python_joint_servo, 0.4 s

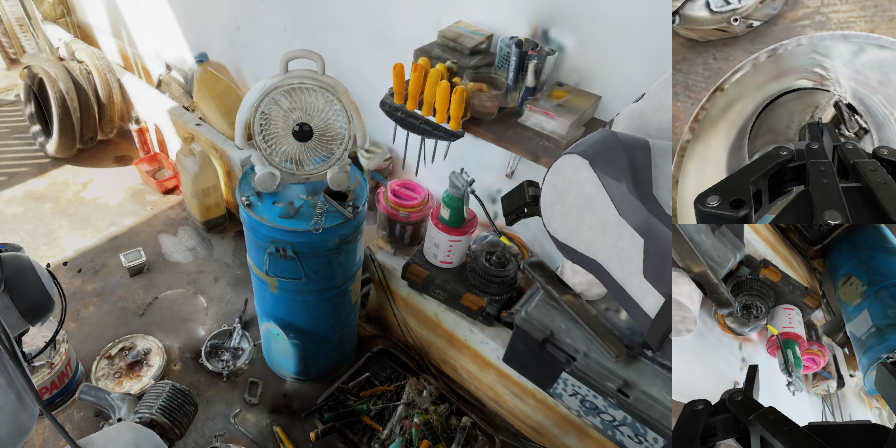R joints -2 -63 -9 -161 -2 127 -9, 351 -300 739, 49 3 -87, -2 100 2, 88. L joints 39 78 0 -65 29 138 65, 505 729 139, -23 23 -95, 76 65 -3, 7. Camera -110 5 1150, 74 -4 -67, -3 -100 2
right.servo_j([-0.038, -1.106, -0.154, -2.804, -0.043, 2.217, -0.159])
right.gripper.move(0.088)
left.servo_j([0.677, 1.365, -0.001, -1.139, 0.501, 2.414, 1.132])
left.gripper.move(0.007)

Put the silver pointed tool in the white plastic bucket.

left.servo_j([0.661, 1.447, 0.022, -1.051, 0.513, 2.414, 1.127])
left.gripper.move(0.000)
